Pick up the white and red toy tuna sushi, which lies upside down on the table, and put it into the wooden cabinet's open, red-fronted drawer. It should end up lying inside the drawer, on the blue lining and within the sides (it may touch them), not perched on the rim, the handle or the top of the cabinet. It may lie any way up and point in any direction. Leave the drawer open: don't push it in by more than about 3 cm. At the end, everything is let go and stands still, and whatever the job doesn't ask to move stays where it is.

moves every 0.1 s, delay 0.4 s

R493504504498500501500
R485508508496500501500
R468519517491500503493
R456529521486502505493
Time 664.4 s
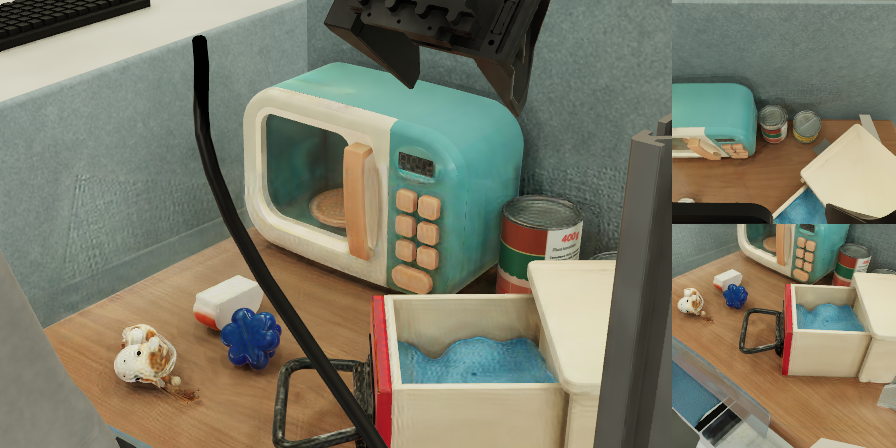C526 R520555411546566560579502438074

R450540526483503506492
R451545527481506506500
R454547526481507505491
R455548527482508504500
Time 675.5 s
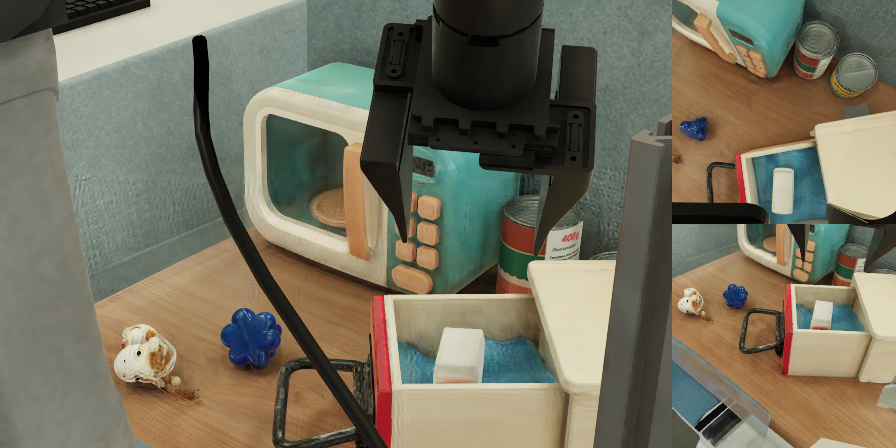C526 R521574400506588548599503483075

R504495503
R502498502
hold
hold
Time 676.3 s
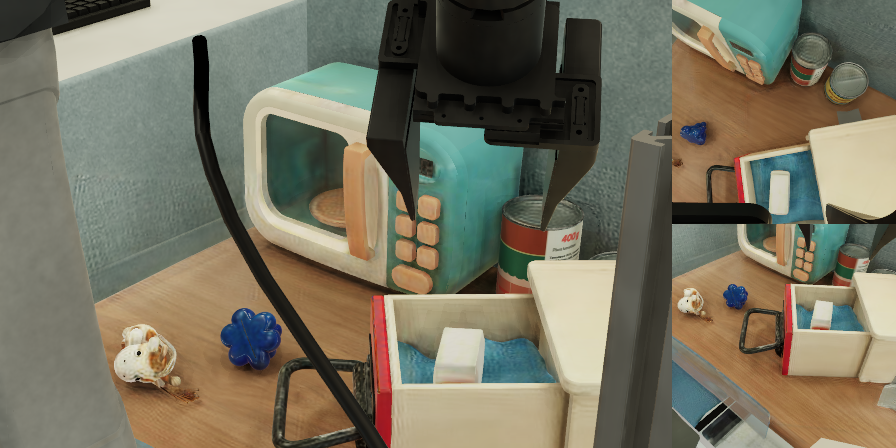C526 R522571401508587549599501483074

hold
hold
hold
hold
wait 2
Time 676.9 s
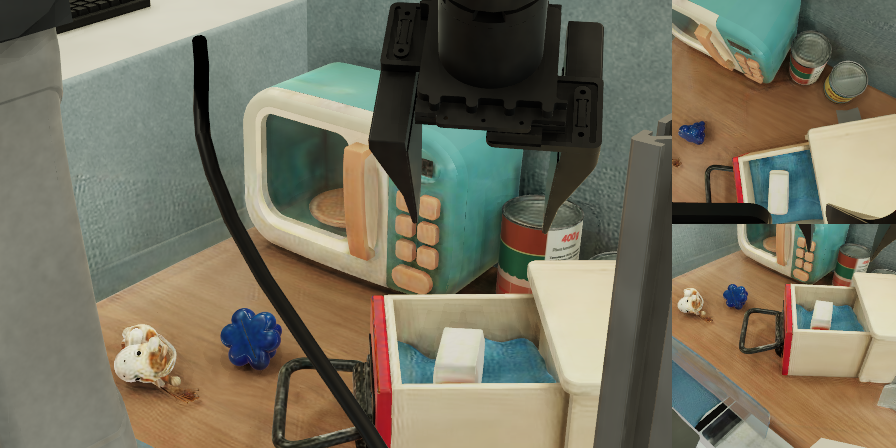C526 R522572401508587548599501483074

hold
hold
hold
hold
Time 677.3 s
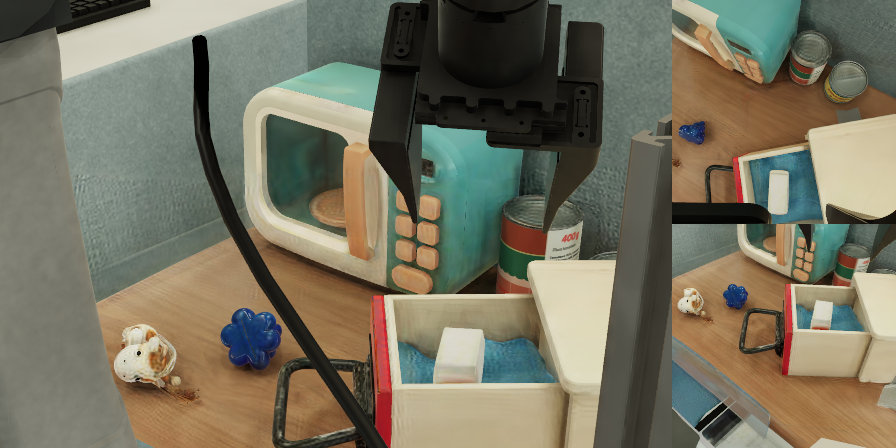C526 R522572401508587548599501483074

hold
hold
hold
hold
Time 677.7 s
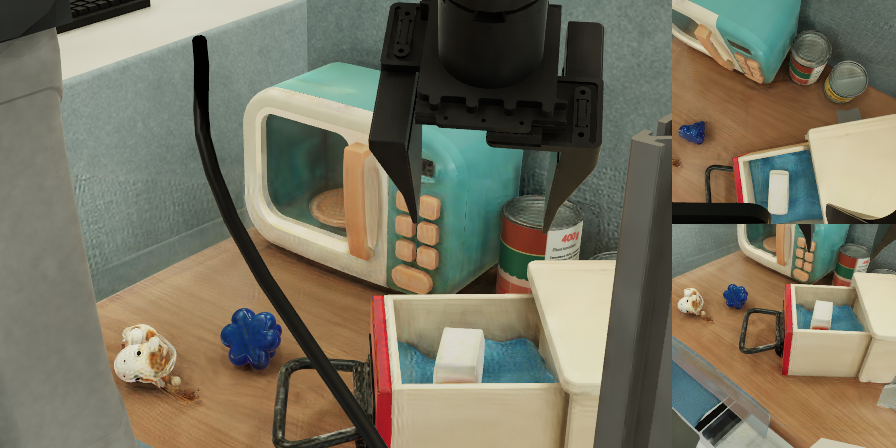C526 R522572401508587548599501483074

done
